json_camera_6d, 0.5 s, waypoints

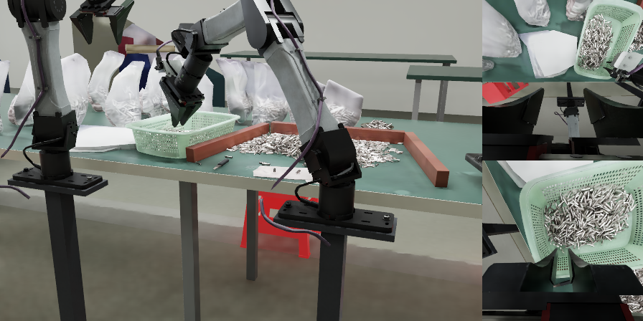R -166 -107 1245, -48 65 59, 66 -17 73, 22. L -359 -321 1240, 15 72 67, 94 11 -34, 87. Camera 340, 0 -96 -28
{"right": {"position": [-0.166, -0.107, 1.245], "rotation": [-0.574, -0.742, 0.346, 0.662, -0.173, 0.729], "gripper": 0.022}, "left": {"position": [-0.359, -0.321, 1.240], "rotation": [0.318, -0.682, 0.659, 0.936, 0.112, -0.335], "gripper": 0.087}}

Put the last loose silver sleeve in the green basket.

{"right": {"position": [-0.038, -0.130, 1.154], "rotation": [-0.144, -0.702, 0.698, 0.983, -0.021, 0.182], "gripper": 0.051}, "left": {"position": [-0.359, -0.321, 1.240], "rotation": [0.318, -0.682, 0.659, 0.936, 0.112, -0.335], "gripper": 0.087}}
